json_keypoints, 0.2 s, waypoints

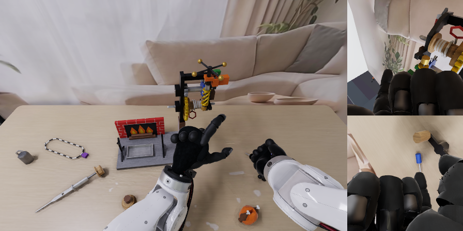R 441 -309 87, 1 -28 -96, -100 0 -1, 30, tips -14 -130 201, 5 -169 204, -4 -123 119, -5 -129 104, 21 -117 97. L 465 -133 241, 32 -94 -6, 67 19 72, 67, tips -42 116 206, -17 195 203, -4 127 108, 4 136 94, 15 128 80. Camera 161 -10 622, 70 1 -72, 0 -100 -1
{"right": {"points": [439.4, -274.7, 202.1, 466.3, -308.5, 87.3, 416.1, -308.8, 86.7], "thumb": [-13.7, -130.4, 201.5], "index": [5.4, -169.5, 204.2], "middle": [-3.8, -123.5, 119.5], "ring": [-4.6, -128.6, 103.8], "little": [20.6, -117.4, 96.6]}, "left": {"points": [426.2, -19.4, 248.1, 494.3, -124.6, 272.5, 435.9, -140.8, 209.7], "thumb": [-41.9, 115.7, 205.5], "index": [-16.8, 195.4, 203.1], "middle": [-3.9, 127.3, 107.5], "ring": [4.4, 135.9, 94.0], "little": [14.8, 127.9, 80.2]}}

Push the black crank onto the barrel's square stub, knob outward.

{"right": {"points": [439.8, -261.5, 161.6, 471.5, -307.6, 52.2, 418.9, -313.2, 52.1], "thumb": [-13.5, -130.6, 201.4], "index": [5.5, -169.3, 204.1], "ring": [-4.8, -128.7, 103.8], "little": [20.5, -117.5, 96.5]}, "left": {"points": [426.1, -19.4, 248.1, 495.1, -124.3, 273.4, 435.1, -141.0, 208.9], "thumb": [-41.5, 116.0, 205.6], "index": [-16.4, 195.0, 203.0]}}
